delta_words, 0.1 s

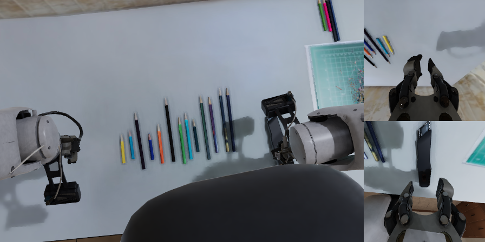R 252 950 76, 0 100 1, 96 -1 28, 60. L -270 926 75, 0 100 0, -99 0 -12, 14. Camera 1008, 0 99 15, 100 0 0

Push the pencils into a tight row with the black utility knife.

R right 0 tipaway 0 open 1 L right 0 tipaway 0 close 1
